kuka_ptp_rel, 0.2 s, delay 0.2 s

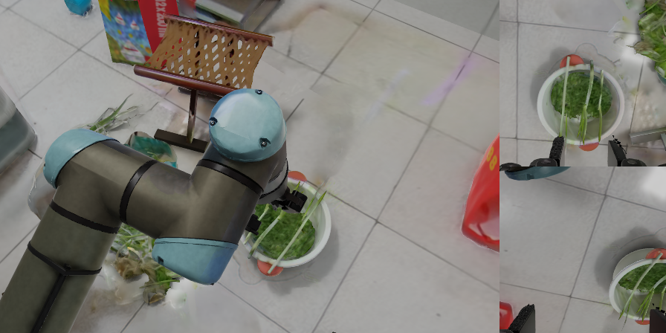R joints 2 -38 -108 -126 61 92, 260 -152 428, 49 -1 -87, -3 100 -2, 88. L joints -95 -78 -82 -97 90 4, 419 68 500, 23 -1 -97, 14 99 2, 36. Camera 131 -14 1139, 45 18 -87, 36 -93 0

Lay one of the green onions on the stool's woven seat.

L: PTP_REL {A1 -0.96, A2 -3.06, A3 -3.78, A4 4.82, A5 -0.04, A6 -0.08}
L: GRIP(35.6)
